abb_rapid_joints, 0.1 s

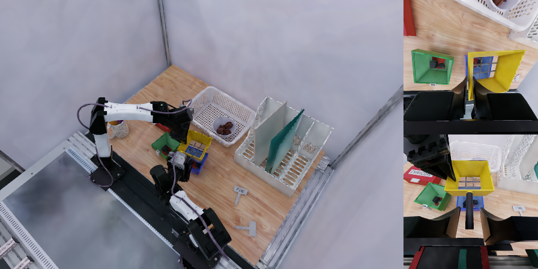R joints 76 70 33 7 60 26, 204 -51 163, 94 22 -26, 23 -97 1, 49. L joints -43 101 91 -57 -11 -58, 296 31 169, 41 -13 -90, 24 -94 24, 9. Camera -169 -454 1235, 43 35 -84, 63 -78 0
T_ROB_R: MoveAbsJ [76.5,69.7,33.1,6.6,60.1,25.8], vmax, fine, tool0;
T_ROB_R: g_MoveTo 49.3;
T_ROB_L: MoveAbsJ [-43.4,100.6,91.1,-56.7,-11.2,-57.8], vmax, fine, tool0;
T_ROB_L: g_MoveTo 8.7;

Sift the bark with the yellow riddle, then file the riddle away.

T_ROB_R: MoveAbsJ [76.0,69.8,32.4,10.2,59.4,23.8], vmax, fine, tool0;
T_ROB_R: g_MoveTo 49.4;
T_ROB_L: g_MoveTo 0.0;
